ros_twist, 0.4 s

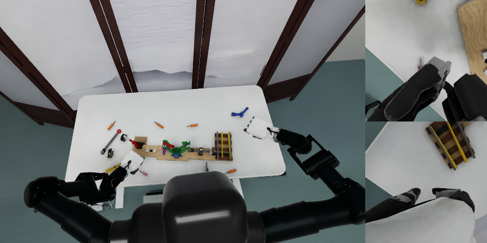R 391 -335 218, 7 -3 -100, 68 74 3, 18, tips -18 142 184, -14 178 189, -25 143 149, -46 148 144, -68 151 138. L 320 214 54, -13 -23 -97, 86 -52 1, 22, tips 44 120 189, 45 182 194, 49 130 149, 69 135 140, 89 138 130. Camera -7 12 1143, 47 -3 -88, -7 -100 0

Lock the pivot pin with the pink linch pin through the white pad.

right_twist: {linear: {x: 0.002, y: -0.023, z: 0.003}, angular: {x: 0.00, y: 0.01, z: -0.04}}
right_gripper: {position: 0.025}
right_thumb: {thumb_x: 0.000, thumb_y: 0.000, thumb_z: 0.000}
right_index: {index_x: 0.000, index_y: 0.000, index_z: 0.000}
right_middle: {middle_x: 0.000, middle_y: 0.000, middle_z: 0.000}
right_ring: {ring_x: 0.000, ring_y: 0.000, ring_z: 0.000}
right_little: {little_x: 0.000, little_y: 0.000, little_z: 0.000}
left_twist: {linear: {x: 0.002, y: -0.001, z: 0.002}, angular: {x: 0.00, y: -0.01, z: -0.01}}
left_gripper: {position: 0.028}
left_thumb: {thumb_x: 0.000, thumb_y: 0.000, thumb_z: 0.000}
left_index: {index_x: 0.000, index_y: 0.000, index_z: 0.000}
left_middle: {middle_x: 0.000, middle_y: 0.000, middle_z: 0.000}
left_ring: {ring_x: 0.000, ring_y: 0.000, ring_z: 0.000}
left_little: {little_x: 0.000, little_y: 0.000, little_z: 0.000}
